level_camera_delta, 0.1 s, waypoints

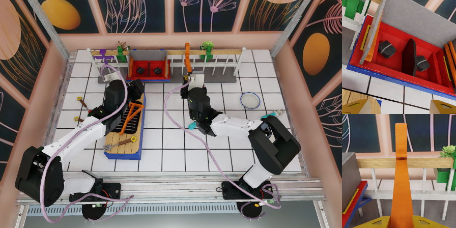R 78 726 570, -8 10 99, 100 3 8, 16. L -160 730 542, 16 38 91, 89 -46 4, 40. Camera 945, 0 88 48, 100 0 0

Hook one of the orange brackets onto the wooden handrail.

R506502525505507500484 L500500501500500500501
